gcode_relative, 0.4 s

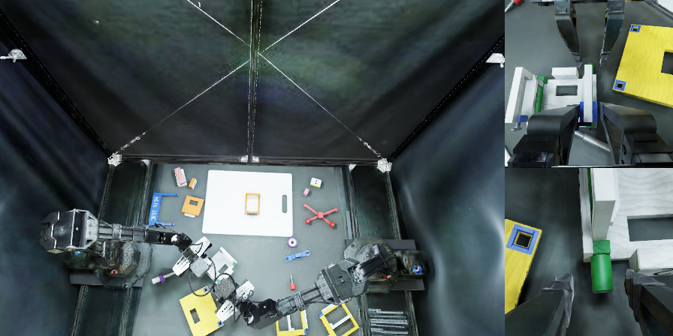R -92 90 32, 50 53 -68, 71 -70 -2, 30. L -33 151 64, -37 -46 -81, -73 68 -5, 20. Camera -177 10 1254, 42 -2 -91, 2 -100 3

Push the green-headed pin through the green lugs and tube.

T1 G91 G1 X-38.1 Y-54.5 Z39.0 A0.0 B0.0 C0.0 S29.8
T2 G91 G1 X0.2 Y-0.7 Z0.1 A-0.1 B0.1 C0.2 S34.8
